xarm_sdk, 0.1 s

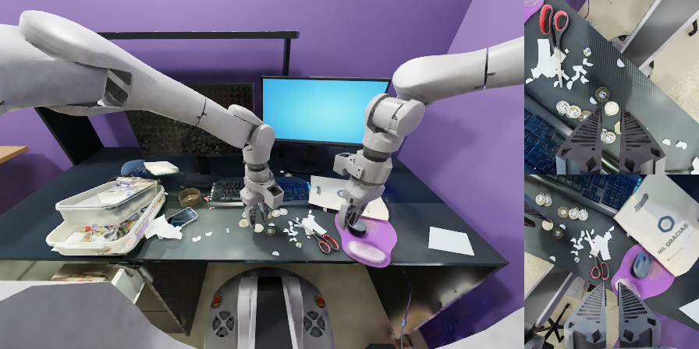R 156 -234 113, 0 0 -100, 44 -90 0, 28. L 224 40 38, 0 0 -100, -65 76 0, 43. Base. Camera -232 25 579, 81 0 -59, 0 -100 0
right.set_servo_cartesian([155.6, -233.7, 113.2, 180.0, -0.2, 26.1])
right.set_gripper_position(200)
left.set_servo_cartesian([224.4, 40.3, 38.0, -179.9, 0.1, -139.7])
left.set_gripper_position(307)
base.move(0.0, 0.0, 0.0)

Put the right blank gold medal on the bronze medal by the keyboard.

right.set_servo_cartesian([155.4, -233.6, 113.2, 180.0, -0.2, 26.1])
right.set_gripper_position(205)
left.set_servo_cartesian([226.1, 40.0, 36.6, -179.8, 0.2, -139.7])
left.set_gripper_position(314)
base.move(-0.2, 0.0, 0.0)
